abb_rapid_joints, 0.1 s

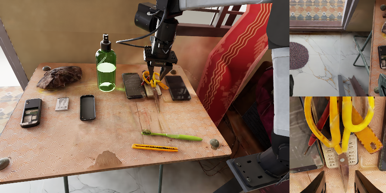R joints 35 123 104 -71 0 45, 341 -162 76, 0 0 -100, -17 -99 0, 34. L joints 14 77 98 -84 6 11, 272 446 309, 46 0 -89, 2 -100 1, 98. Camera -84 33 402, 68 -27 -68, -24 -96 14
T_ROB_R: MoveAbsJ [34.8,123.5,104.0,-70.7,0.0,44.8], vmax, fine, tool0;
T_ROB_R: g_MoveTo 33.6;
T_ROB_L: MoveAbsJ [13.6,76.8,97.7,-84.0,6.4,10.6], vmax, fine, tool0;
T_ROB_L: g_MoveTo 98.1;

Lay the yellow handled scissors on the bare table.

T_ROB_R: MoveAbsJ [34.1,123.8,104.6,-71.5,-0.1,44.2], vmax, fine, tool0;
T_ROB_R: g_MoveTo 34.1;
T_ROB_L: g_MoveTo 98.2;
